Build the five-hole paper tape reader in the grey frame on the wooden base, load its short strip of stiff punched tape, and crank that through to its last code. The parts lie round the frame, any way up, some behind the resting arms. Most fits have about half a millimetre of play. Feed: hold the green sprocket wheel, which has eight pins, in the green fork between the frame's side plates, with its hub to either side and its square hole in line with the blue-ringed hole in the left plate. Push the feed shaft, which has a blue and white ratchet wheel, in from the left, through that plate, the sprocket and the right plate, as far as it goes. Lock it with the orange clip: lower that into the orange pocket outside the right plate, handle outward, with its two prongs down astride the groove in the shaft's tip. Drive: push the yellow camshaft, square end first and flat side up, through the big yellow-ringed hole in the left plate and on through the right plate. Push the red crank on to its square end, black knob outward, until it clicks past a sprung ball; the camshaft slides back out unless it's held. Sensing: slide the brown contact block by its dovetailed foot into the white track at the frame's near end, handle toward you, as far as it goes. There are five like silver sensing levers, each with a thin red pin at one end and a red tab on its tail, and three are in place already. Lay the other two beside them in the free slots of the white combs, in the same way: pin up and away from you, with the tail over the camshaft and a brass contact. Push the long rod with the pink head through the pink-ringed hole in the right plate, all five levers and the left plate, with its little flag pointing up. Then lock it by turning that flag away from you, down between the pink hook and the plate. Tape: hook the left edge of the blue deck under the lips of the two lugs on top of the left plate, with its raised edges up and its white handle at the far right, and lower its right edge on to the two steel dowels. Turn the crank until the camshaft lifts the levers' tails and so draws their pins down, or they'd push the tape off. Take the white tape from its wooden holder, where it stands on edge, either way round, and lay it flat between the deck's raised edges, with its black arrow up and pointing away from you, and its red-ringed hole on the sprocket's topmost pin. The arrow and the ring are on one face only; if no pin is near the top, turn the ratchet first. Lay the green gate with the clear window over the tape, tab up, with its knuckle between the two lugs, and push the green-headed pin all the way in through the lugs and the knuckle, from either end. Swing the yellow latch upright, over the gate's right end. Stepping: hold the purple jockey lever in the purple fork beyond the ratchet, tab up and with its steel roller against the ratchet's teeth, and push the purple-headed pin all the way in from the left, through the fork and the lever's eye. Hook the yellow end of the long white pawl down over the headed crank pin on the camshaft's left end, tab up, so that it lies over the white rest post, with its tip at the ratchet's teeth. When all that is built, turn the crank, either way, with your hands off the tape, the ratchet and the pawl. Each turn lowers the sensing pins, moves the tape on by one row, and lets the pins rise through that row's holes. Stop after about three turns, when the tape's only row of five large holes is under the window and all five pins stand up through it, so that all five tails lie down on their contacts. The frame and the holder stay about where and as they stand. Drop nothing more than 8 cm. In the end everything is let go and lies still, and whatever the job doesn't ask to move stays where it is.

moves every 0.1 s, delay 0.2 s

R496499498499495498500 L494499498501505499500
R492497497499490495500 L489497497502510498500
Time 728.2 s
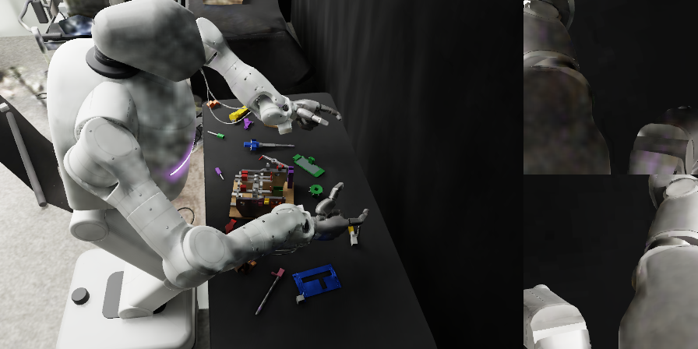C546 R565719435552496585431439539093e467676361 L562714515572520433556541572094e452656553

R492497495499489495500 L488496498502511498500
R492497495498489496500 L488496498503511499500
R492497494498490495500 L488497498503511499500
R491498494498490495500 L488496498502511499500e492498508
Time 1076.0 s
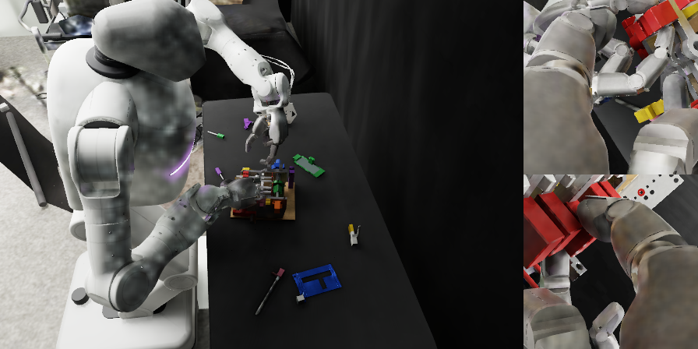C546 R488735464504569572401496510016e422697357 L496715479437572473577555467047e453643558

Re488505507
R499502500
R500502500
R500502500
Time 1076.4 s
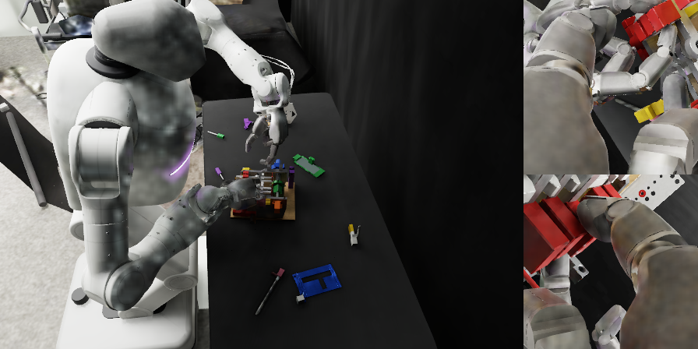C546 R488736464504569572401496510016e420698358 L496715479437572473577555467047e453643558

R500500500
hold
R499500499
hold
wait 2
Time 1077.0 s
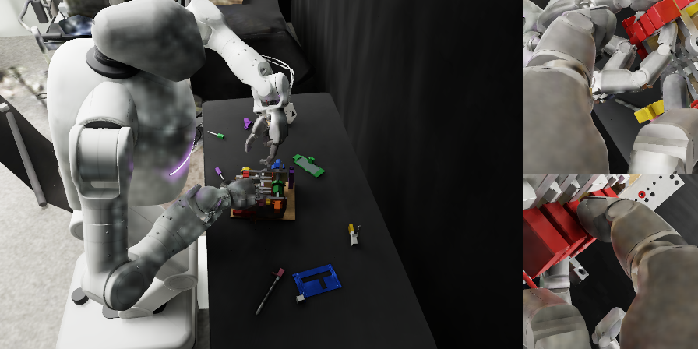C546 R488736464504569572401496510016e420698358 L496715479437572473577555467047e453643558

hold
R501500500500500500517
R501500500500500500517
R500500500500500500513
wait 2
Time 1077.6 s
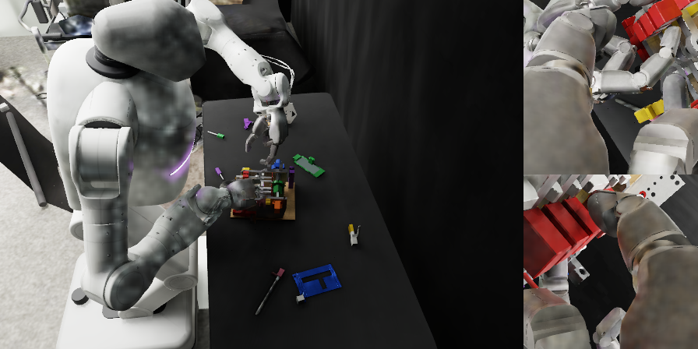C546 R488736464504570572401496510028e420698358 L496715479437572473577555467047e453643558

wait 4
R500498500
R500495499
R500491497
R500488496e492500500
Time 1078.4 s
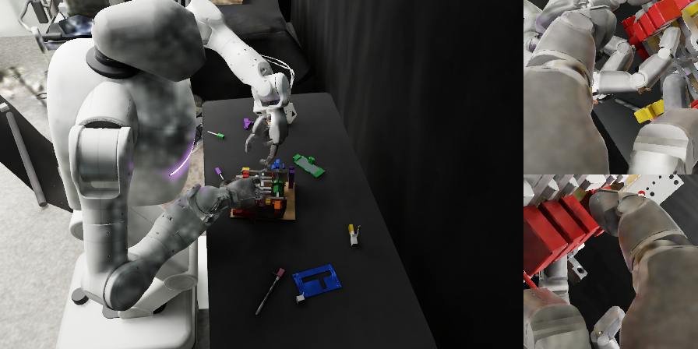C546 R488735464504569572401496510028e419697358 L496715479437572473577555467047e453643558

R501483495e491499499
R500478495
R500488496
hold
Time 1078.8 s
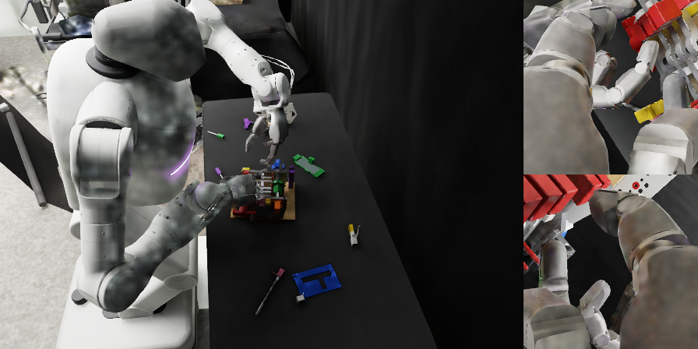C546 R488727462504569572401496510028e418697357 L496715479437572473577555467047e453643558

hold
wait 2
R499487493503496502511
R499474485505491503511
R501485484503494502505
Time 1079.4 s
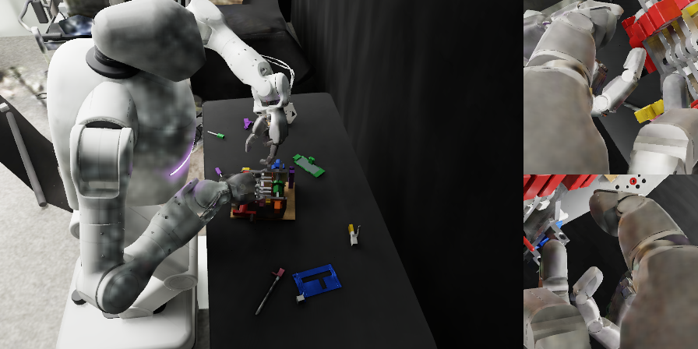C546 R488724460501568574400494507034e418695354 L496715479437572473577555467047e453643558

R502500486501498503500
R501504487500499503500
R502504487500499503500
R502504487501498503500
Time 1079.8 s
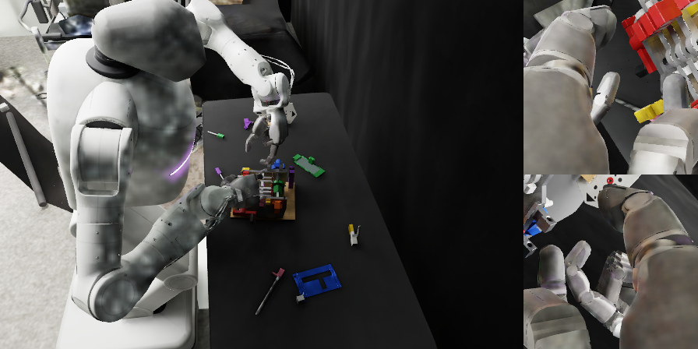C546 R488721454494566575401490501038e419689348 L496715479437572473577555467047e453643558

R501504487501498503500
R501504487500499503500
R501503490500499502500
R501503490501498503500
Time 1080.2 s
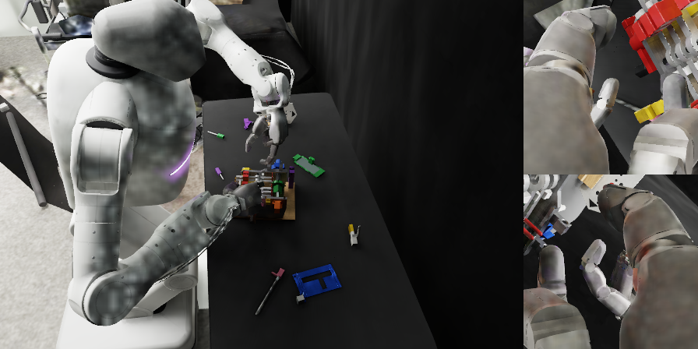C546 R489722449490564576401485499038e420686345 L496715479437572473577555467047e453643558

R501504488502498504500
R501504487502498505500
R500504487502497505500
R500504487502497504500
